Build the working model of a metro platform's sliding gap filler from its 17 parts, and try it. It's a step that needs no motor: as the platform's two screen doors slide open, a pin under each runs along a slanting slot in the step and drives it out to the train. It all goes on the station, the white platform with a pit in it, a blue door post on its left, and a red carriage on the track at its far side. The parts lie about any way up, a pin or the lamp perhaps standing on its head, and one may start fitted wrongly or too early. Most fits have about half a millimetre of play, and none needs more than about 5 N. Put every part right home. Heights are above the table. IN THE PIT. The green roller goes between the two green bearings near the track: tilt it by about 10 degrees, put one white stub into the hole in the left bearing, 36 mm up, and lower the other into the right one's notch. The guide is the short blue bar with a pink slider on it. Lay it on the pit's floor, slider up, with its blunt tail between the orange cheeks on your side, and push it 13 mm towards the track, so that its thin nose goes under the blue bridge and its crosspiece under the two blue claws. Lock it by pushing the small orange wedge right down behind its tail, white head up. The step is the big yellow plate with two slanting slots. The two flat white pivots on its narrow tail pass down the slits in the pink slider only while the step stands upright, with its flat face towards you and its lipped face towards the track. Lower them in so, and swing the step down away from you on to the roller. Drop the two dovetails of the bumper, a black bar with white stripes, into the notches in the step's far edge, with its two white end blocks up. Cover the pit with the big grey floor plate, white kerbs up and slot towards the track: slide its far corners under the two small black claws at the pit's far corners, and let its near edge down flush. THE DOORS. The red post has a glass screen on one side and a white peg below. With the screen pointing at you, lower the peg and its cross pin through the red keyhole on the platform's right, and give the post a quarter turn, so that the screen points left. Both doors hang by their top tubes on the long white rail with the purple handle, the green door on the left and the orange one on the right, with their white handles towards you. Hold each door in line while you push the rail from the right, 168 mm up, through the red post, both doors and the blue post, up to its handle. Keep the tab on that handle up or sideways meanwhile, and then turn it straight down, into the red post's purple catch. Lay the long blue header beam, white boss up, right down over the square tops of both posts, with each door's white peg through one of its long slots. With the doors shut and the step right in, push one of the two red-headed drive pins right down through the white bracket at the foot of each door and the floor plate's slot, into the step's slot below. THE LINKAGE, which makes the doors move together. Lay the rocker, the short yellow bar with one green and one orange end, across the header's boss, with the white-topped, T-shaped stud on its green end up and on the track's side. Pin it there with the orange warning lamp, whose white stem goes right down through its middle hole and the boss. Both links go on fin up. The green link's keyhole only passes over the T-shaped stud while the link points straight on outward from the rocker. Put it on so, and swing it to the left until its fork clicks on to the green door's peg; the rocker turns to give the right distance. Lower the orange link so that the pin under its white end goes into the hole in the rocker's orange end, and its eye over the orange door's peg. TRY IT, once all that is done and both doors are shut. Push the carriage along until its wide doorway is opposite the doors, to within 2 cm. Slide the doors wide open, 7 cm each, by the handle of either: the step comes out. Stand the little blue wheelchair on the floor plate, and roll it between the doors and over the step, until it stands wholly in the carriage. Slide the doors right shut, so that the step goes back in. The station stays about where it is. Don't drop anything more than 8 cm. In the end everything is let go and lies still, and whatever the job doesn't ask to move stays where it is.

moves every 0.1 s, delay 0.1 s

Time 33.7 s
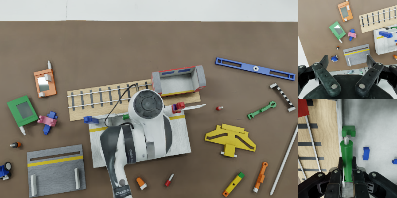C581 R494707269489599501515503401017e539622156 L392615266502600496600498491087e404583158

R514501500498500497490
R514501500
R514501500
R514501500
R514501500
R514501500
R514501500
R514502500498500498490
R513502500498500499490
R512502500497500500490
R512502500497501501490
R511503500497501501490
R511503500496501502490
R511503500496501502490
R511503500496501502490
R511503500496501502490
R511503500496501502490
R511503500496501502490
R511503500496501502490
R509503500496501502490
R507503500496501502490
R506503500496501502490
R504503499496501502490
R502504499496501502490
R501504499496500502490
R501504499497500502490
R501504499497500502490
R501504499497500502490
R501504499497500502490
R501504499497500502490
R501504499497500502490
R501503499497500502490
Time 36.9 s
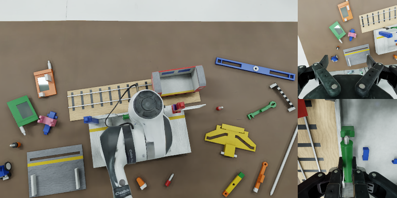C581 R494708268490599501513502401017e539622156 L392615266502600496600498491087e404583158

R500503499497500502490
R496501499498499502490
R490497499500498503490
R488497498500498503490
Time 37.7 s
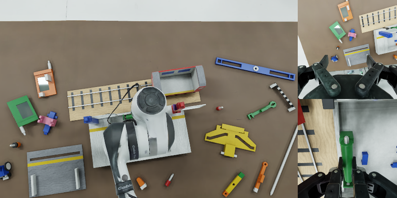C581 R496709268489599498514499401017e539622157 L392615266502600496600498491087e404583158

R493496500
R495496500
R497496500
R498496500
R498495500
R498495500
R498496499
R498496499
R498497498
R498498499
R498499499
R498499500
R498499501
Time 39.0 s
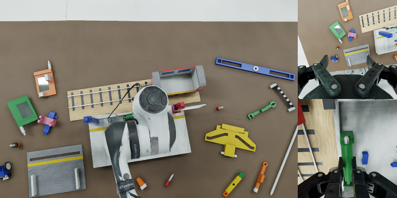C581 R496709269488599497514499401017e540621158 L392615266502600496600498491087e404583158

R497498502
R497498502
R497497502
R498496502
R498495500
R498495499
R498496498
R499498497
R503501497
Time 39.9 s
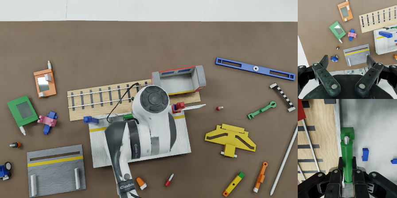C581 R495708269486599497514499401017e540621158 L392615266502600496600498491087e404583158

R505502497
R506502498
R506503499
R506503500
R506503502
R506502502
R506501503
R506501502
R506501500
R504501500
R502500499
R502500499
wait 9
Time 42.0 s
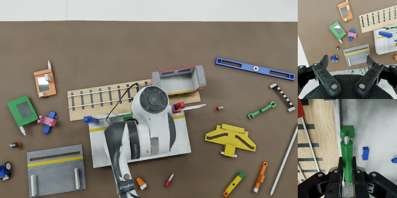C581 R494708268486599498514500401017e540621158 L392614266502600496600498491087e404583158

hold
hold
hold
R502501500
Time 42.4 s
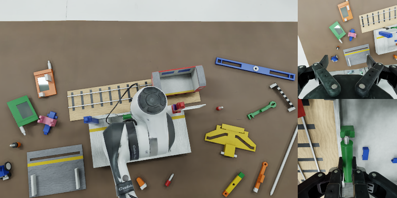C581 R494708268487599498514500401017e540621158 L392614266502600496600498491087e404583158

R502501500
R500502499
R499503499500500501490
R498504499499500504490
R498506499499500506490
R498507499498500508490
R498508499498500511490
R498509499498500512490
R499509499498500512490
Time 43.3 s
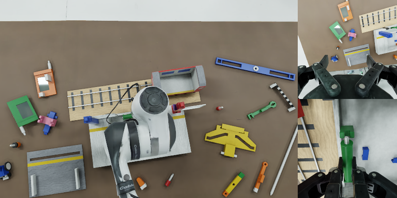C581 R494708268484599498513500401017e540621158 L392614266502600496600498491087e404583158

R499509500498500512490
R499509500498499511490
R499509500499499511490
R499509500498499510490
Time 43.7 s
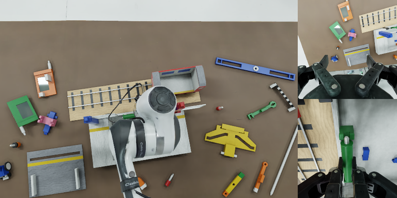C581 R494709268479598497513500401017e540620158 L392614266502600496600498491087e404583158

R499508500498499509490
R499507500498499508490
R499507500499499507490
R499507500499500507490
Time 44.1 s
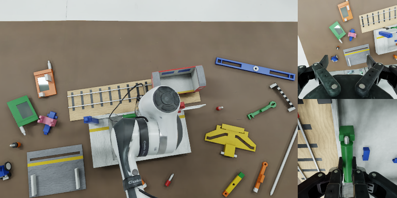C581 R494710268476597496513500401017e541619158 L392614266502600496600498491087e404583158

R500506499499500506490
R500505500499499504490
R500503500
R500503500
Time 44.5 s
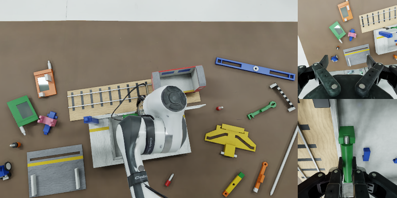C581 R494711268471595495513499401017e542617159 L392614266502600496600498491087e404583158

R500503500
R500503500
R500503500
R500503500
R500503500
R500503500
R500503500
R500503500
R500501500
R500499500
R500499500500500500514
R500499500500500500514
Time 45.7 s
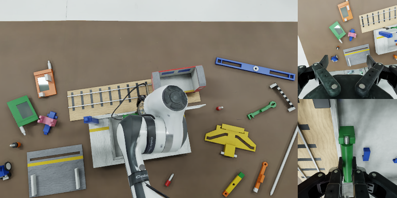C581 R494711268470595495514499401017e543617159 L392614266502600496600498491087e404583158

R500499500500500500514
R501498502500500500506
R504495506
R505493507
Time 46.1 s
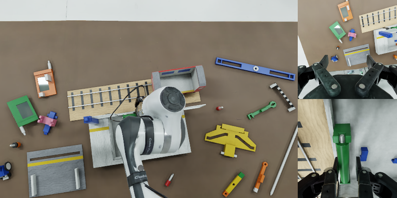C581 R492712266470595493515498401031e543617159 L392614266502600496600498491087e404583158

R505494507
R503495505
R502497502
hold
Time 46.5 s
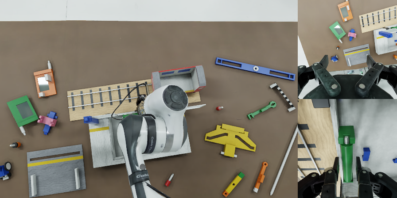C581 R494711268469595495514499401031e543617160 L392614266502600496600498491087e404583158

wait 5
L504510494
L507521488
L513537479
L517549470502500501500
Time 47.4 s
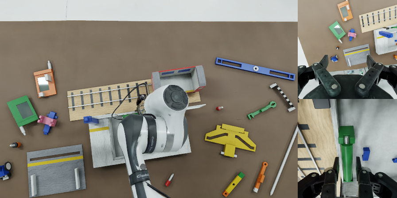C581 R494711268469595494514499401031e543617160 L392617266502600496600498490087e404582156

L521558460
L523563453503499501500
L522566449503499502500
L521567448503499502500
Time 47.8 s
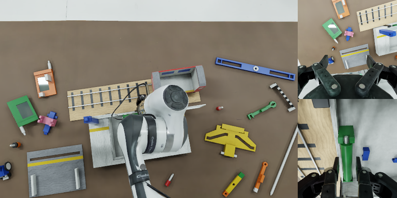C581 R494711268469595494514499401031e543617159 L399634259503600496599497490087e404581143

L519562451503499502500
L516557456504499502500
L512544464504499502500
L509534471503499502500
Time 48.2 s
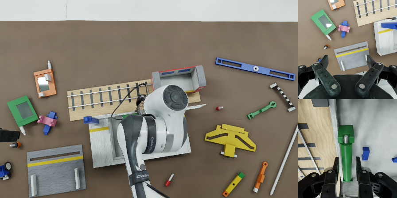C581 R494711268469595494514499401031e543617159 L405651248502600497599498490087e405581131

L505520480503499502500
L502510487502499502500
L500504492502499502500
L499502494502499502500
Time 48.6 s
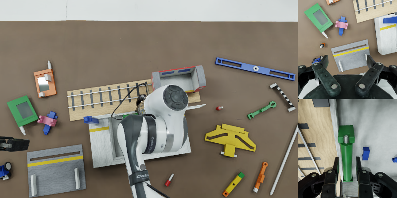C581 R494710268469595494514499401031e543617159 L406656245502600498599498490087e405582126

L499501495502499502500
L499501495502499502500
L499501495
L500501495
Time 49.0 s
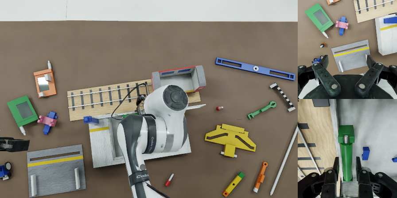C581 R494710268469595494514499401031e543617159 L406656244501600499600499490087e405582125

L500500497
hold
hold
hold
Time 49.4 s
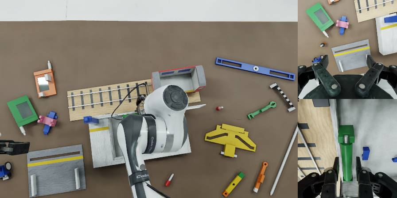C581 R494710268469595494514499401031e543617159 L406656243500600500600500491087e404582123

L500501502
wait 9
R501490500
R503481500
R507464498
R510450496
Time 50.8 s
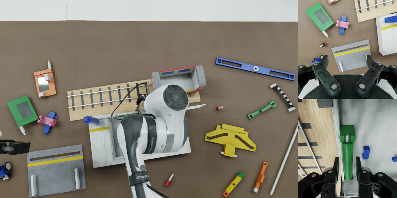C581 R494708269470595495514500401031e543616159 L406657243500600500600500491087e404582123

R508439480 L500498501
R503433464 L500498501
R499428448497501503500 L500498501
R499428436496501503500 L500498501
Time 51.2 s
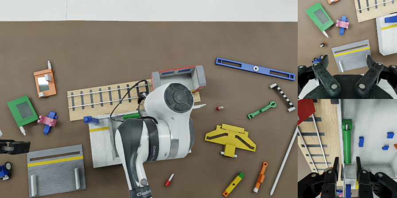C581 R496692267473596498515502401031e546612153 L406657243500600500600500491087e404582123

R501431431496501504500 L500498500
R503436431495501504500
R504447439494501504500
R506458447494501504500
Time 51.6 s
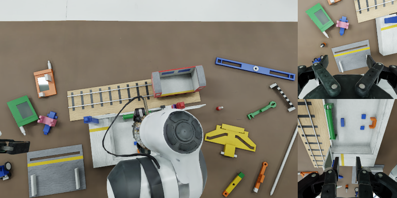C581 R494668250473596500515504401031e554601138 L406656243500600500600500491087e404582123

R507474461494501503500
R508486472494501502500
R508499483494501501500
R509507491494501501500
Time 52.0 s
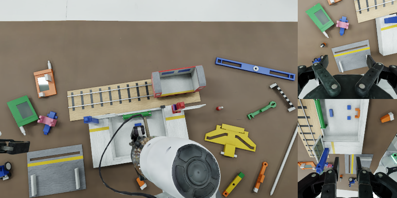C581 R493655239471596500514504401031e561596129 L406656243500600500600500491087e404582123

R509511496494500501500
R509512497494500501500
R508512497494500501500
R507511497494500501500
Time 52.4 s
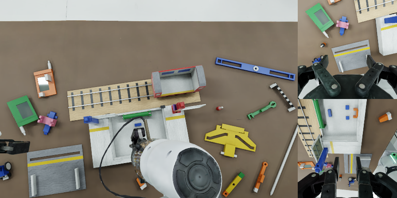C581 R494655238471596500514504401031e561596128 L406656243500600500600500491087e404582123

R505509497495500502500
R501505497496500502500
R499502499497500502500
R497499500
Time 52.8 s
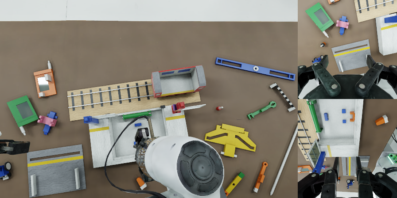C581 R496657237471596495514499401031e563594130 L406656243500600500600500491087e404582123

R497499501
R498499502
R499499502
hold
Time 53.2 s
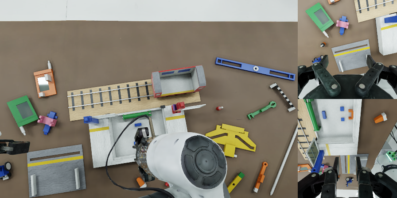C581 R495657237470595494514498401031e565593131 L406656243500600500600500491087e404582123

hold
R501498501e498502497
R503494501503499499500e499501495
R507487501505497499500e502500493
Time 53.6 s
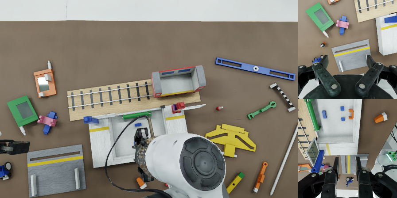C581 R495657237470595494514499401031e565593131 L406656243500600500600500491087e404582123

R511479501507494499500e506498489
R517470500509491499500e511496486
R522462500511488499500e515494483
R527456499512486499500e520492481
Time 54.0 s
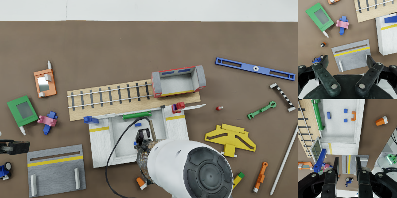C581 R498652237472596499518505402031e567592129 L406656243500600500600500491087e404582123

R531452498513484499500e525491480
R536450496513482499500e530489480
R541449495513480499500e535488481
R547450495513479499500e540487482
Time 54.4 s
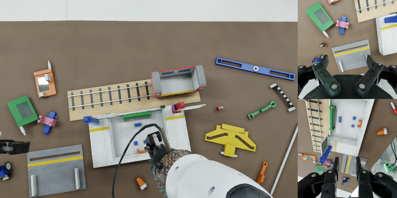C581 R507637238474596510531518407031e574590123 L406656243500600500600500491087e404582123

R551452496512478498500e544487484
R555455498512478498500e547487487
R559459500511477498500e550488490
R562465503510477498500e552489494
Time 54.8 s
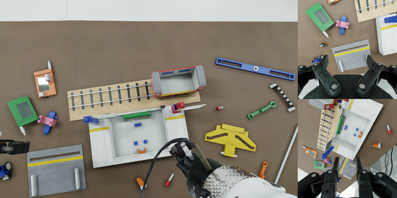C581 R523621238474595519549530418031e586586119 L406656243500600500600500491087e404582123

R565471506510477497500e553491497
R566479509508477496500e553492501
R566487512507476496500e552494505
R566495514506476495500e551495509
